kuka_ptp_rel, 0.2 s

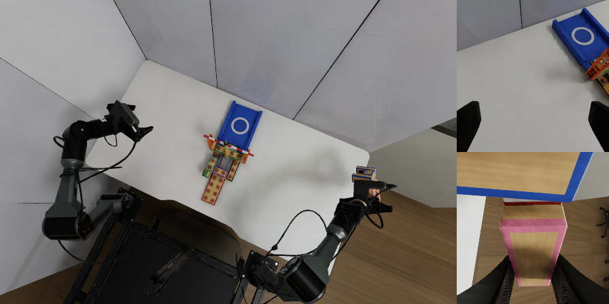R joints -24 97 -69 -45 29 -6, 397 -554 210, 45 -56 -70, 13 -73 67, 31. L joints 25 67 -58 -41 59 64, 312 322 300, 65 -29 -71, -41 -91 0, 98. Camera 153 -96 1151, 20 10 -97, 42 -91 0

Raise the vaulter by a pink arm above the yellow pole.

R: PTP_REL {A1 2.51, A2 -1.08, A3 -0.26, A4 -4.19, A5 -6.59, A6 2.94}
R: GRIP(0.0)
L: GRIP(98.7)
